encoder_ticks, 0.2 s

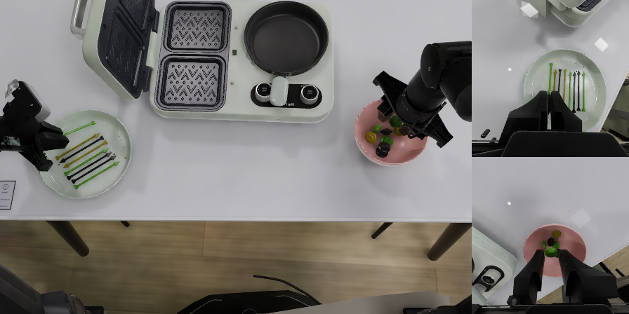R joints 5 101 -70 1 58 53, 347 -257 78, 6 4 -100, -74 -67 -7, 24. L joints 31 112 -62 -42 58 111, 339 365 46, 23 -49 -84, -81 -57 11, 2. Camera 2 -4 857, 34 4 -94, 0 -100 -4
2103,3195,1253,2063,2708,2647,24,2402,3321,1342,1570,2708,3311,2

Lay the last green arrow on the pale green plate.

2098,3215,1257,2051,2684,2644,13,2405,3339,1335,1564,2723,3318,0
